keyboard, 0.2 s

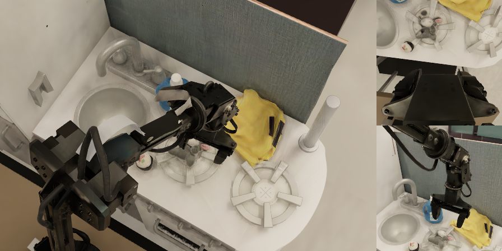R 23 803 280, -12 99 -9, 91 7 -40, 56. Camera 990, 0 93 37, 100 0 0

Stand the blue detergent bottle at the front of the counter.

> a4 f2 w11 i1 l1
